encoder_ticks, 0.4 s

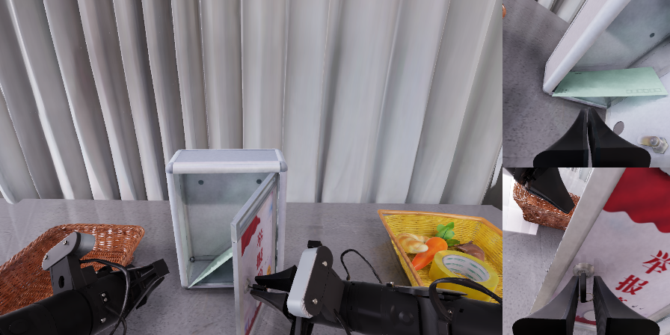R joints 22 88 -46 -69 -40 25, 325 -25 143, 48 83 -27, 84 -35 42, 13. L joints -23 71 -40 24 -2 -68, 345 134 149, 84 -38 -39, -8 -79 60, 0. Camera 20 -5 461, 92 -2 -38, -2 -100 0
2296,3054,1520,1258,1595,2329,13,1782,2860,1590,2323,2022,1275,0

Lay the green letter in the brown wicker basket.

2191,3101,1478,1119,1415,2432,0,1793,2849,1576,2403,1982,1211,0
